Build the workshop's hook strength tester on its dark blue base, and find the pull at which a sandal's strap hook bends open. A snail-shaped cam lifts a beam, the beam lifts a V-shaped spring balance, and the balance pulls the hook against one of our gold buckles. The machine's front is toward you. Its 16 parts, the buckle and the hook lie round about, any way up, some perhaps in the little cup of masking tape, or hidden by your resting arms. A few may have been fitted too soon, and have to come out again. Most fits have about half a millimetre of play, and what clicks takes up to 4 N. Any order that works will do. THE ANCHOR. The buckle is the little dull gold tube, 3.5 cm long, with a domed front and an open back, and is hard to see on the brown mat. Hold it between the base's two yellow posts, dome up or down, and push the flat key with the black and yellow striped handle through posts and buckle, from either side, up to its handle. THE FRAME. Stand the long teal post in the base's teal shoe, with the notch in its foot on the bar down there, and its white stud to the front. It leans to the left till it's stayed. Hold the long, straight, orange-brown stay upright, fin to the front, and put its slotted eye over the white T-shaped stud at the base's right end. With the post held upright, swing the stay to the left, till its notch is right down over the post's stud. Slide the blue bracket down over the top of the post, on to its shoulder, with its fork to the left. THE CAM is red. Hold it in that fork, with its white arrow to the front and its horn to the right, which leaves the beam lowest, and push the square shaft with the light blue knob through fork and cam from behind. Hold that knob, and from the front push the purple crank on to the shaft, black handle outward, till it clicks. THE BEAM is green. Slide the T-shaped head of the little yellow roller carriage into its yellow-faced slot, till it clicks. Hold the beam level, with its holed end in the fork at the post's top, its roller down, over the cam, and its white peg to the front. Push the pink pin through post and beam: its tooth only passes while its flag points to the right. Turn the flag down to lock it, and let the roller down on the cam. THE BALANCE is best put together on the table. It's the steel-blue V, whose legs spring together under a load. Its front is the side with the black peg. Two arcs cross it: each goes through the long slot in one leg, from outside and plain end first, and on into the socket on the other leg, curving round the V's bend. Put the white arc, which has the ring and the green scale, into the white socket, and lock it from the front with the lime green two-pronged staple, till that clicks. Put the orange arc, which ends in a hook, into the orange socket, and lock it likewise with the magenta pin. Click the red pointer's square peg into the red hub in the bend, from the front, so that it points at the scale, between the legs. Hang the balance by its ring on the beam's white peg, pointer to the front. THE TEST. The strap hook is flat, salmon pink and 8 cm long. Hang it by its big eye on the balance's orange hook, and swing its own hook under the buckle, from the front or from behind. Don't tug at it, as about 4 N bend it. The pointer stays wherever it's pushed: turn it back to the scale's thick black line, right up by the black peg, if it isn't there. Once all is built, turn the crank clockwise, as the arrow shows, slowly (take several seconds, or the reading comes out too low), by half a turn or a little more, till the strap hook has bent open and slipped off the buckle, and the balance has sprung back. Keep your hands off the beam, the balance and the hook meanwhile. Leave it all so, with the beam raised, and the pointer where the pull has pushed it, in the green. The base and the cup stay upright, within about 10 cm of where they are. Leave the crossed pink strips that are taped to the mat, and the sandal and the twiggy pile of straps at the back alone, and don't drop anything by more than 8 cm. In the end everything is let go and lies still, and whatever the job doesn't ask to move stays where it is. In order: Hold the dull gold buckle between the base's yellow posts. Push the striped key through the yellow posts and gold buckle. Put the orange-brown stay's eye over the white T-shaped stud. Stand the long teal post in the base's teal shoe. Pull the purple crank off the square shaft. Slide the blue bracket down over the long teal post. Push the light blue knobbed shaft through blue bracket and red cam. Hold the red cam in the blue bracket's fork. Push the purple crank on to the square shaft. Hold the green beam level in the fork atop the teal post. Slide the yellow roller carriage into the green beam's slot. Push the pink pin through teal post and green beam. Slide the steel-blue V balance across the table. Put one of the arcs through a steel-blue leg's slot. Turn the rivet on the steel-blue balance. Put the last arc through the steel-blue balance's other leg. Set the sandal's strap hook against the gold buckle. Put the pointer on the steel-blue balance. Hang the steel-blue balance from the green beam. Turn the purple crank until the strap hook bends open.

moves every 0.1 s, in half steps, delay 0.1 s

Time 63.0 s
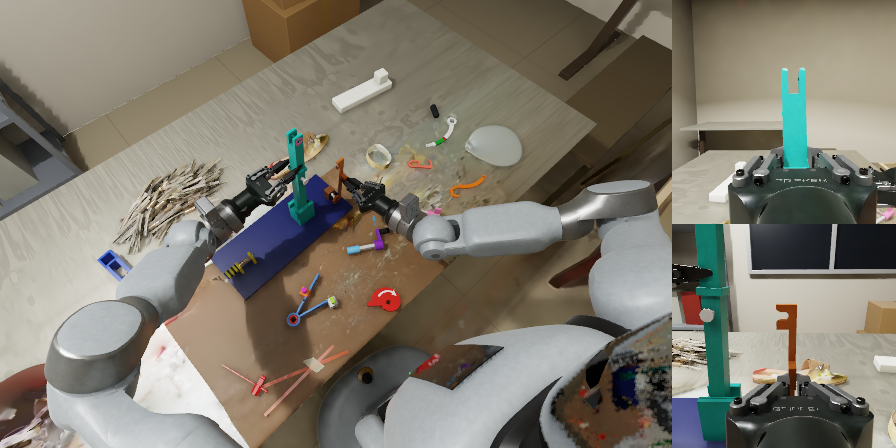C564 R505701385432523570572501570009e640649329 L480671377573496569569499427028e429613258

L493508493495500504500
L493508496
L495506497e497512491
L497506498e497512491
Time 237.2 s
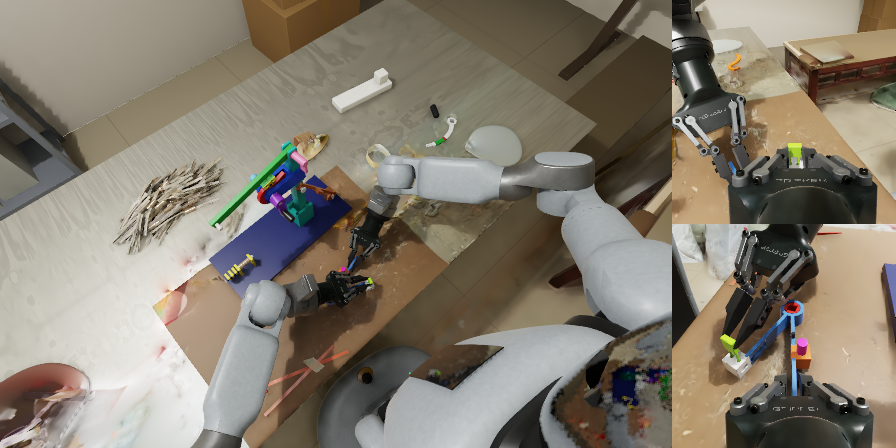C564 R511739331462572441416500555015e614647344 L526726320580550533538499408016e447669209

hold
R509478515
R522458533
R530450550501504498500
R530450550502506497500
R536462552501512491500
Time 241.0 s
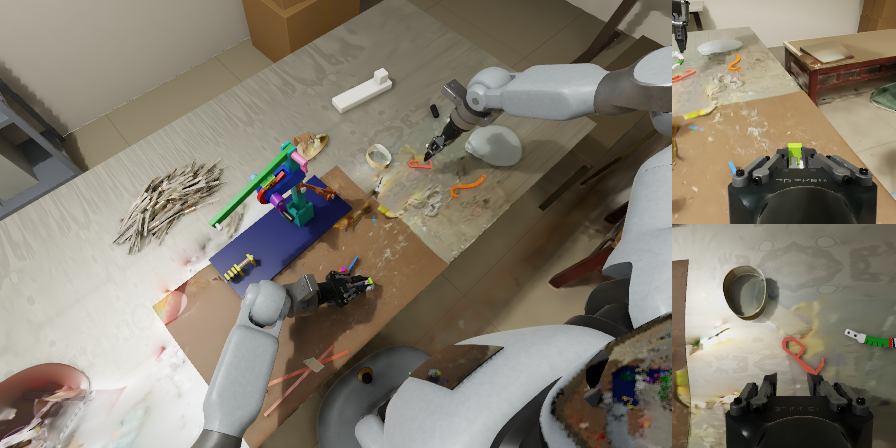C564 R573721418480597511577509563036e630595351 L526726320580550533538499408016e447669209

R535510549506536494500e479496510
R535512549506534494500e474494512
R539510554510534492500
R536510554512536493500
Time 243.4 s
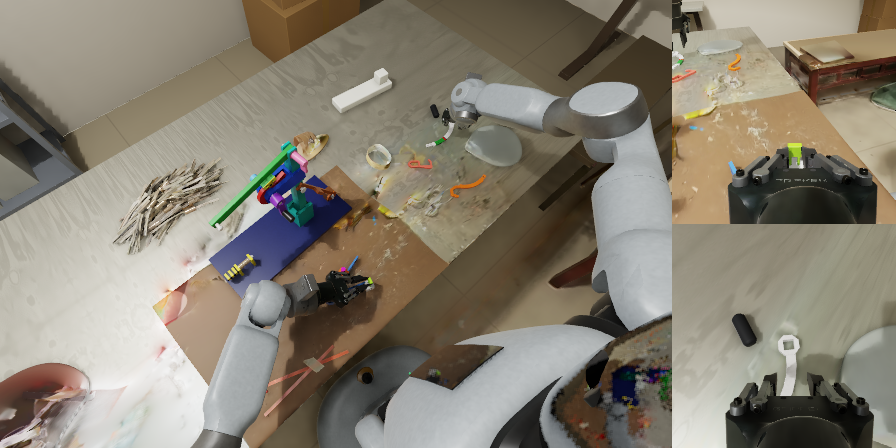C564 R599732457518587545594498467036e619616354 L526726320580550533538499408016e447669209

R505500503
R505498503
R503498502
R503498502
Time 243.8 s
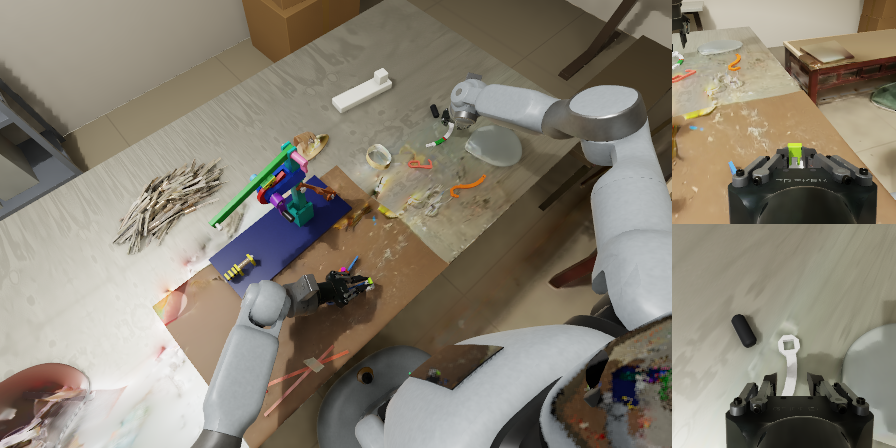C564 R599733457518587546594499466036e619618354 L526726320580550533538499408016e447669209

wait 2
R505514510
R508528517503500502500
R507530514
R508524510
R502514508
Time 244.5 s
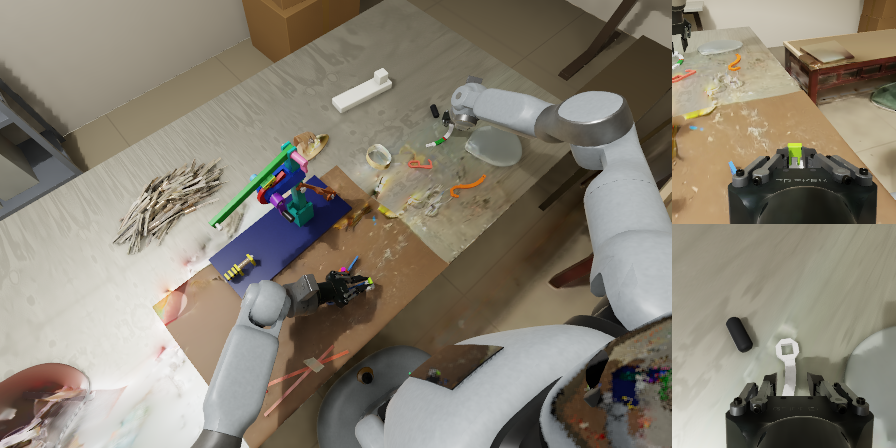C564 R601737460517587547594500466036e617621354 L526726320580550533538499408016e447669209

R501510503e496520495
R499506502e502518494
R498508499
R502504501499500502464
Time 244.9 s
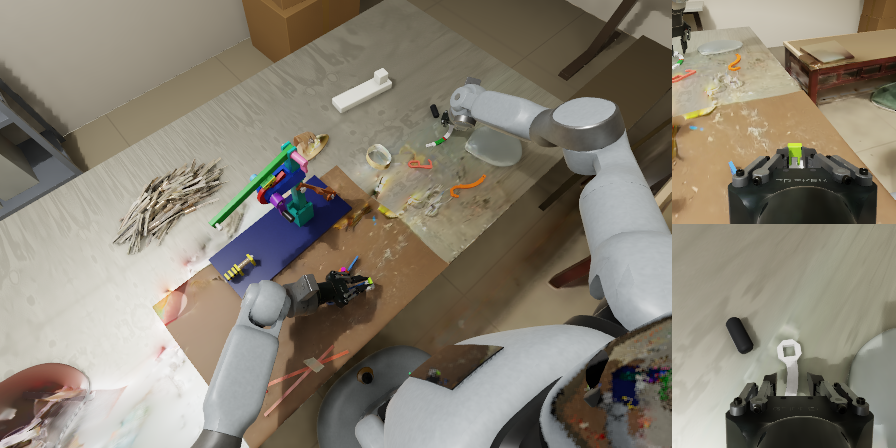C564 R601738461517587547594500466036e615624353 L526726320580550533538499408016e447669209

R498502499497500501464
R498500499500500500475
R496500500500500500487
R497502498500500500487
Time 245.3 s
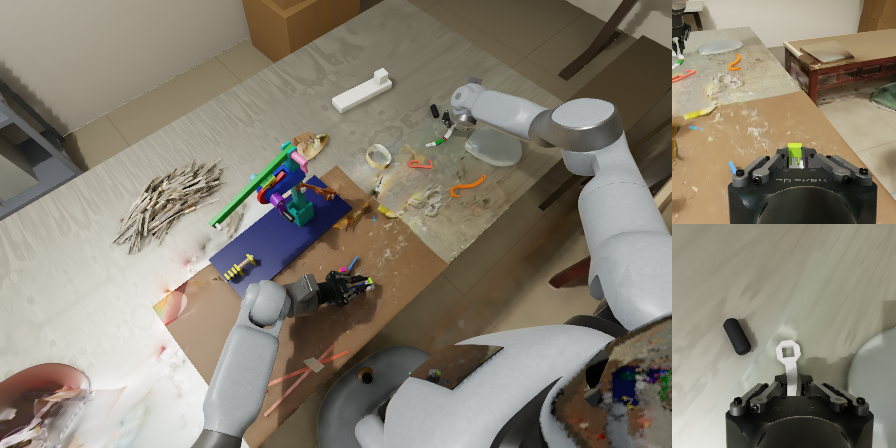C564 R602739461517587547594500466014e615625353 L526726320580550533538499408016e447669209

R498502499500500500487
R498480496
R497460493
R496446495
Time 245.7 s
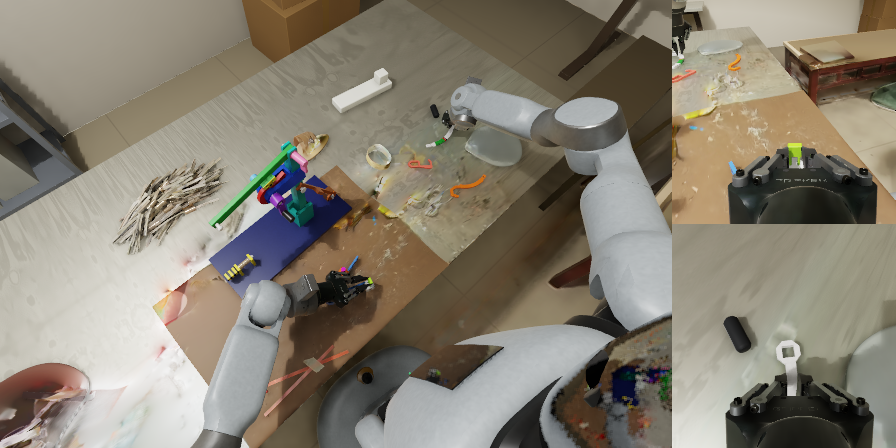C564 R601737460517587546594500466014e617623353 L526726320580550533538499408016e447669209

R494446494
R493468496
R494488501e509502497
hold
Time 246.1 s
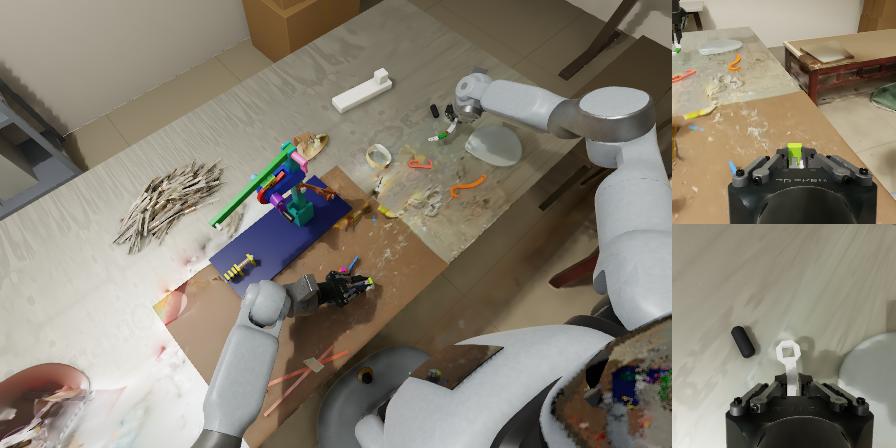C564 R601729459517587547594500466014e622618353 L526726320580550533538499408016e447669209

hold
R504500500
R504500500
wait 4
R480490480493490500490
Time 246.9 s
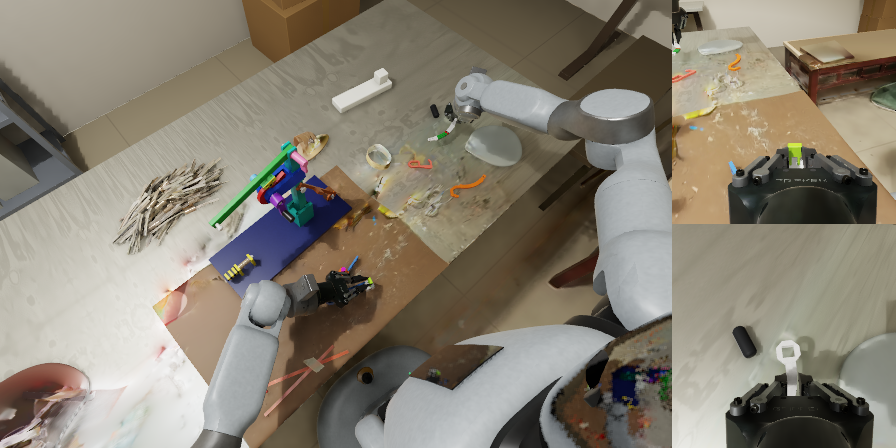C564 R601729459517587547594500466014e623618352 L526726320580550533538499408016e447669209

R458482458487480499490
R446478458487476501490
R441480455487476501490
R443478451487476501490
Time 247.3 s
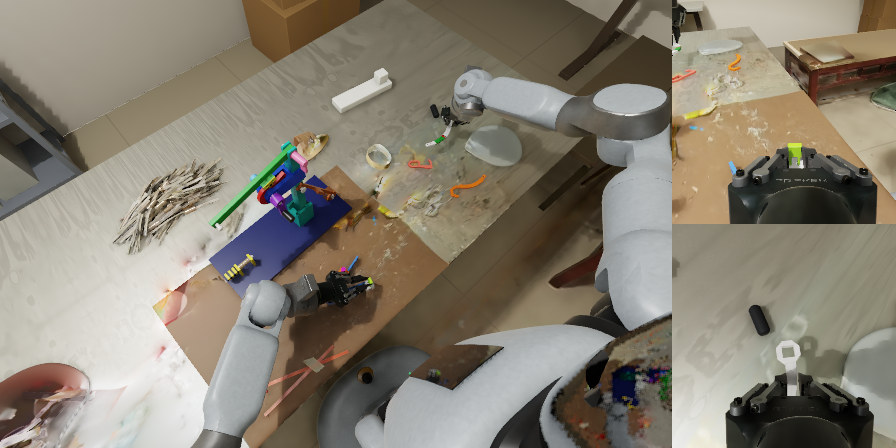C564 R594726452512590541597497478014e626615352 L526726320580550533538499408016e447669209

R444478454489476502490
R446480455489476502490
R445480453489474502490
R444480457489476502490
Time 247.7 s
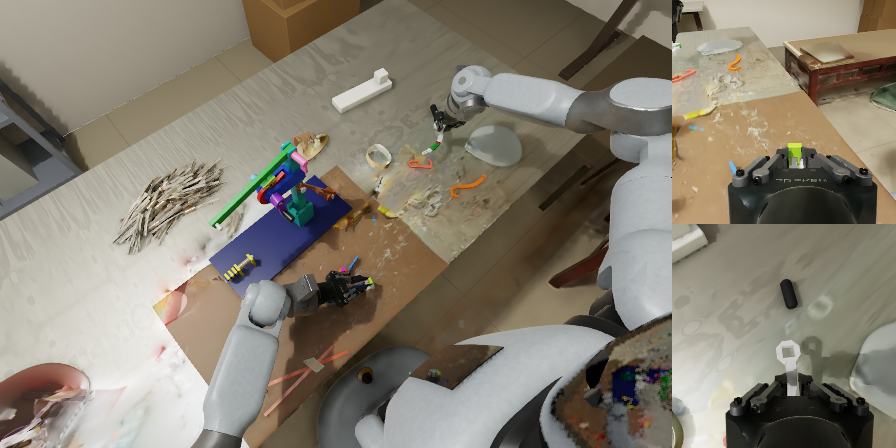C564 R584722443505594535600496494014e629611351 L526726320580550533538499408016e447669209

R446482455491474503490
R443482451491472503490
R449484453491476503490
R446482455492476505490
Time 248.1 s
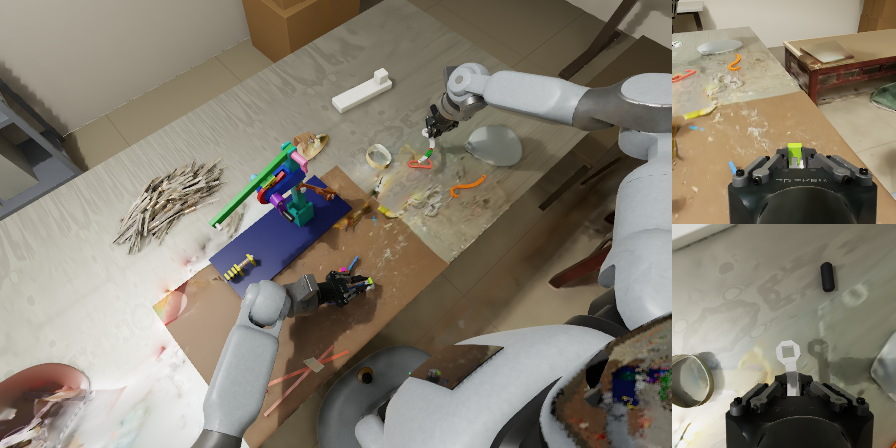C564 R574719433498596528599498513014e631608351 L526726320580550533538499408016e447669209

R446482451492474505490
R449484453492474505490
R449486453492474505490e472432513
R448486452493472503490
